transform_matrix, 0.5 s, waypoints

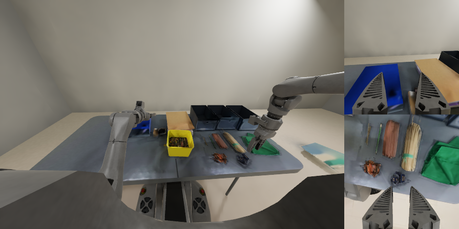R 196 -502 124, 0 0 -100, 27 -96 0, 59. L 465 219 210, 90 -3 -44, -2 -100 1, 119. Base. Camera -242 27 619, 87 -1 -50, 0 -100 2
right matrix: 0.962 0.272 -0.004 0.196 0.272 -0.962 -0.001 -0.502 -0.004 0.000 -1.000 0.124; gripper: 0.059
left matrix: 0.443 -0.025 0.896 0.465 -0.002 -1.000 -0.027 0.219 0.896 0.010 -0.443 0.210; gripper: 0.119
base: 0.000 0.000 0.000

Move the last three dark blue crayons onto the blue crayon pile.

done
